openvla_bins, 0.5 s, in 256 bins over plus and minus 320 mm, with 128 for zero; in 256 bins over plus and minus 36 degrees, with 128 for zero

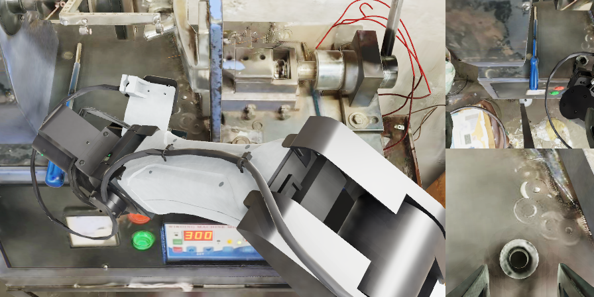R -89 -15 741, 11 -31 94, 99 15 -7, 50. L -267 -77 464, -3 -2 100, 100 -1 3, 98. Camera 1019, 2 -43 -90

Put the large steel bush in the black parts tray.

128 127 133 127 131 131 130 128 128 128 128 128 128 255
